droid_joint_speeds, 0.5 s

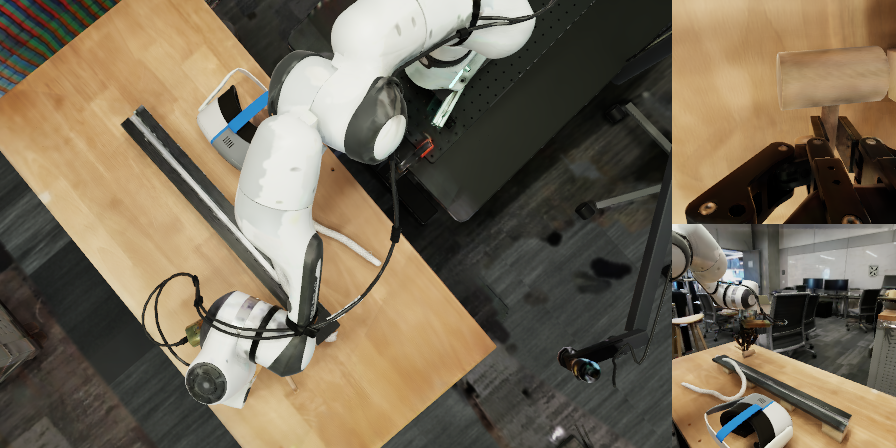R joints -3 60 30 -69 -23 117 -52, 688 221 43, -14 5 -99, -97 20 14, 11. Camera 456 186 1240, -4 -4 -100, -75 66 0

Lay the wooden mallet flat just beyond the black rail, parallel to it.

[-0.13, -0.15, -0.09, -0.26, 0.15, 0.23, 0.53, 1.00]
